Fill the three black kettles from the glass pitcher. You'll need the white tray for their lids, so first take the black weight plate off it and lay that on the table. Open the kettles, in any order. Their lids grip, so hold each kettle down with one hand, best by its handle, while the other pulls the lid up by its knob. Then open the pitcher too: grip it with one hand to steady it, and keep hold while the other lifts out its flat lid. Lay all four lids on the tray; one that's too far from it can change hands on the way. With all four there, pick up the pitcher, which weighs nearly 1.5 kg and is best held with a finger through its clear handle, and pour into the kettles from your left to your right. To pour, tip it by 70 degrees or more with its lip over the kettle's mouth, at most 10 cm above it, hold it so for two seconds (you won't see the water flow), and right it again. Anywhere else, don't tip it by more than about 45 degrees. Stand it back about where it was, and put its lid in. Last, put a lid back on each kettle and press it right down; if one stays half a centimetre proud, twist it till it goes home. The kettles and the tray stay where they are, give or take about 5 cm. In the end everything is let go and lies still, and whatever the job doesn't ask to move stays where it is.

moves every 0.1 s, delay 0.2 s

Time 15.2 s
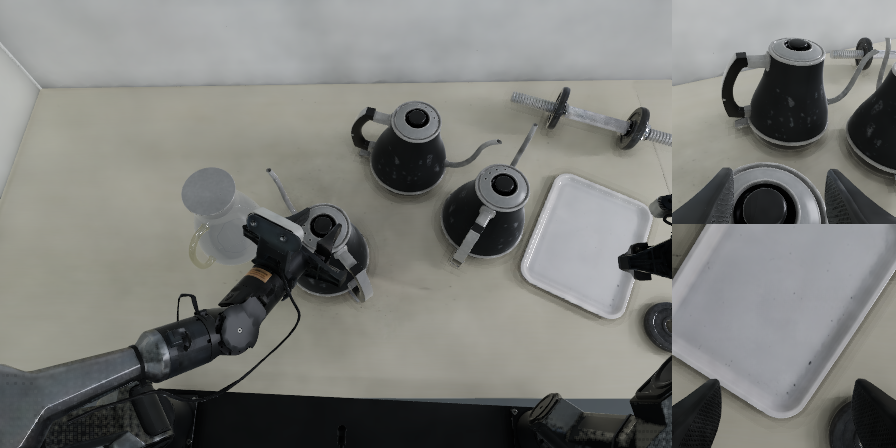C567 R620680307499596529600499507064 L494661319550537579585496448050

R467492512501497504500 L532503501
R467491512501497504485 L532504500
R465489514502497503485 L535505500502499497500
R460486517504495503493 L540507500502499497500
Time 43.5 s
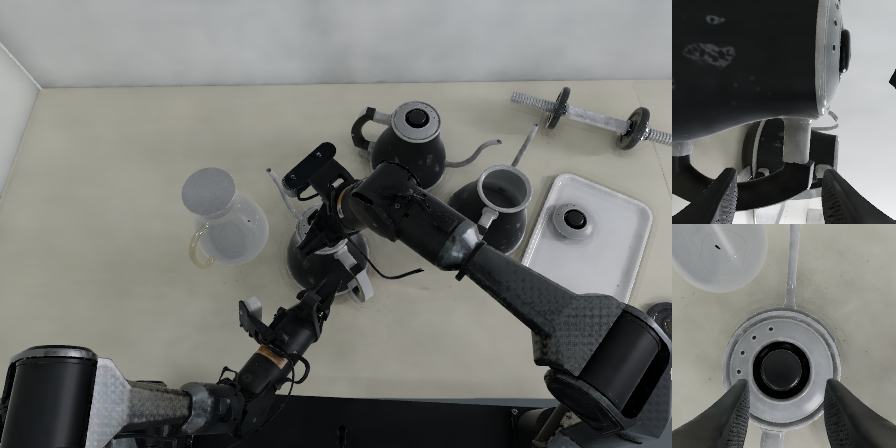C567 R493661319471591530571499571041 L495678298553530579522405521046

R493488500502500504500 L504489498504503498500
R494490500502500503500 L503492498502502499500
R496493500 L501495499
R498495500 L500498499
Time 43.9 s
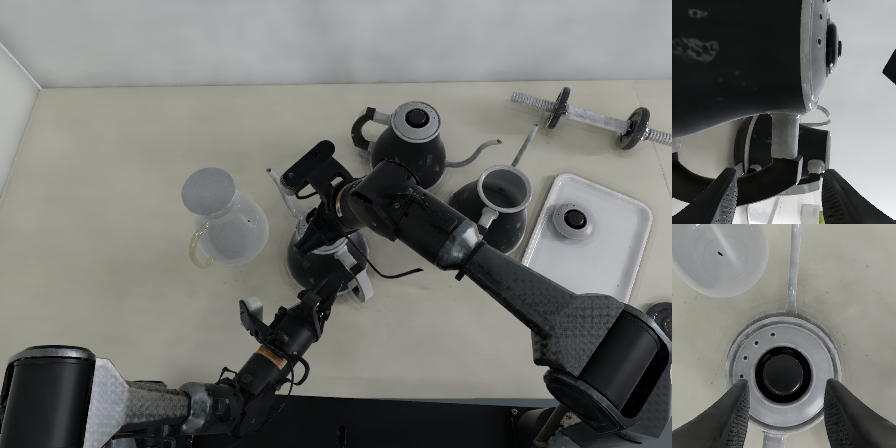C567 R491659319469590531571500571041 L495676298555526579520404518046

R499496500
R500497500
R500498500
hold
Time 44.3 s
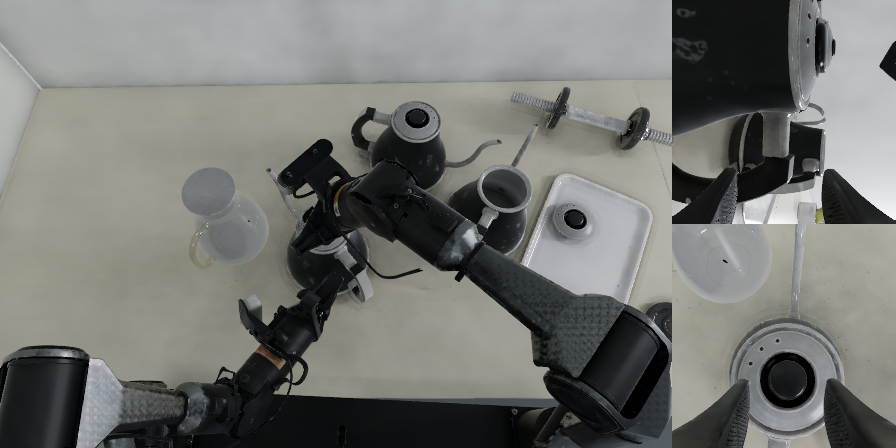C567 R491659319468589532571500571041 L495675298555526579520404517046

hold
hold
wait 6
R500504501 L503501505
R499508502 L506502509
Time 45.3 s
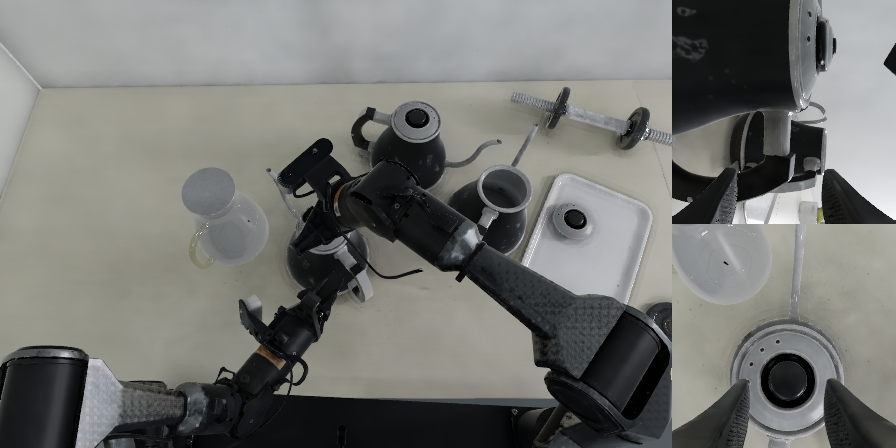C567 R491658319468589532571500571041 L495675298556526579521404517046

R497518503 L513503518501500499500
R497529504 L519505525
R497533505 L519505524
R497533505 L517505520
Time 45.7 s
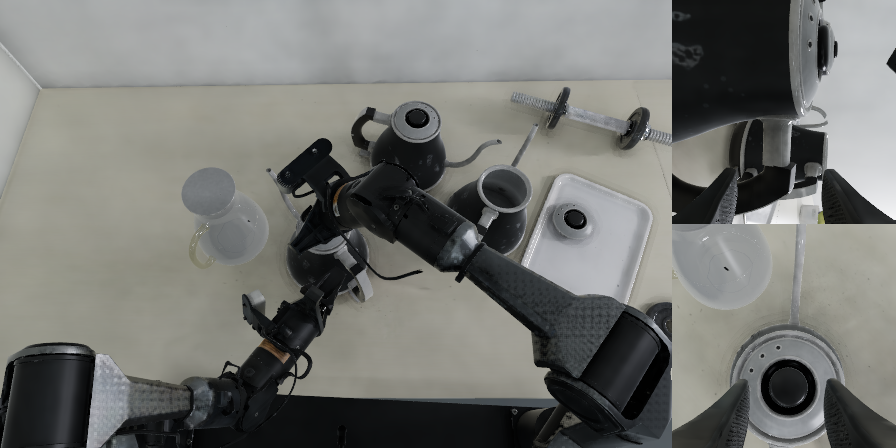C567 R490661320466588533571500571041 L499676303555526580521404517046

R498529504 L514505515
R499525503 L511504513
R499522502 L508503508
R500522502 L505502505
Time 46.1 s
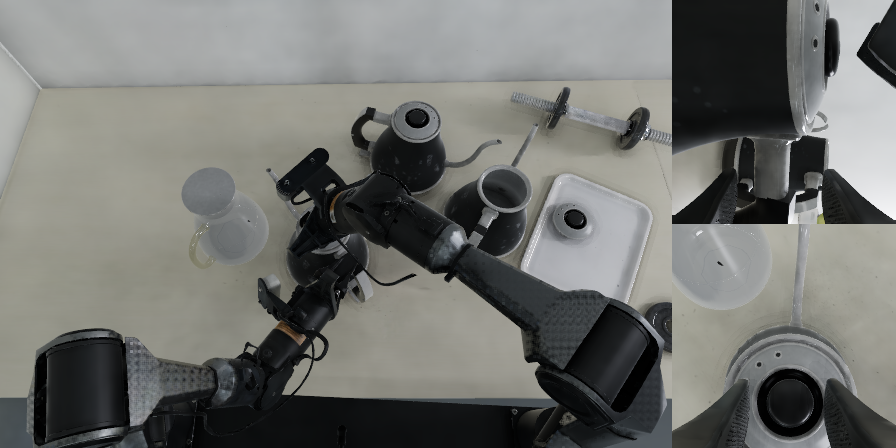C567 R489667321466588533570500571041 L502678307555526579521404517046

R501518501 L503502503
R502515501 L503501503
R502512500 L503501502
R502511500 L503501502
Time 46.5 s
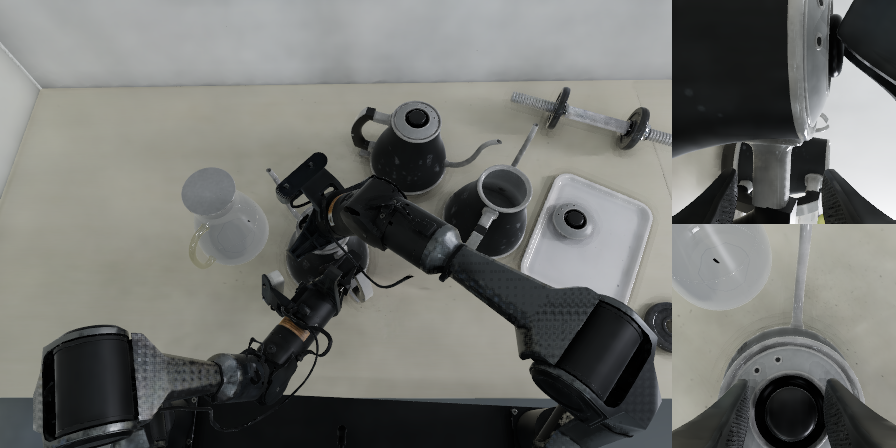C567 R488670322466588533570500571041 L503678308556526579521404517046

R502511499 L502501502
R502511500
R502509500
R502506500
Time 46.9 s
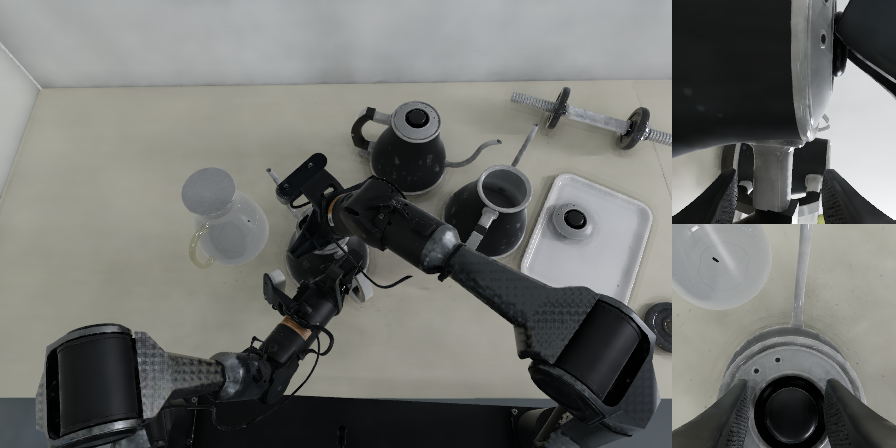C567 R488671322467589533570500571041 L503678308556526579520404517046

R502505500499500499460 L500500500500500500460
R502504500499500499460 L500500500500500500460
R502504499499500499472 L500500500500500500468
R502505497498500499474 L500498500501500500477
